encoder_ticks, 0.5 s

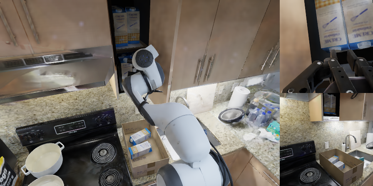R joints 20 -26 -13 -107 -25 143 31, 593 9 816, 89 -10 -45, 18 98 13, 26. Camera -253 157 1198, 81 -15 -57, -18 -98 -1
2273,1757,1900,836,1764,3680,2402,26

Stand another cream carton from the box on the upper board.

2192,1705,1979,642,1757,3645,2615,26
